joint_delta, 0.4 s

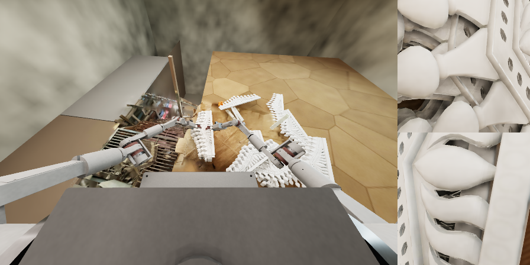R joints 145 -85 -137 -29 70 46 -4, 756 -102 112, 40 48 -78, 18 -88 -44, 78. L joints -129 -100 141 -32 -47 32 -15, 771 16 116, 37 -50 -78, -25 -86 44, 78. Torso joints 18. Base. Camera 114 -1 955, 59 0 -81, 0 -100 0

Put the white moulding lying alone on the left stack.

R506481497513493492509498 L507524501473492508503500 B500500500
